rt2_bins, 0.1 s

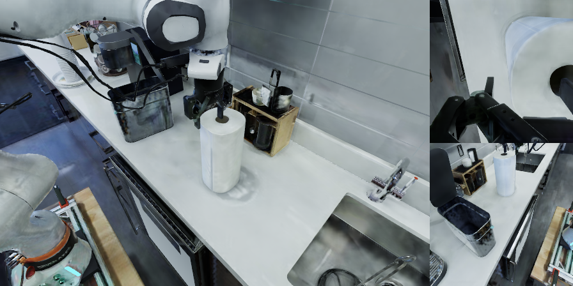R 497 -109 291, -1 0 -100, 100 -8 -1, 75. Camera 163 -527 698, 48 56 -68, 76 -65 0

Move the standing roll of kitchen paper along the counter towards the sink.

0 128 128 124 128 128 128 36
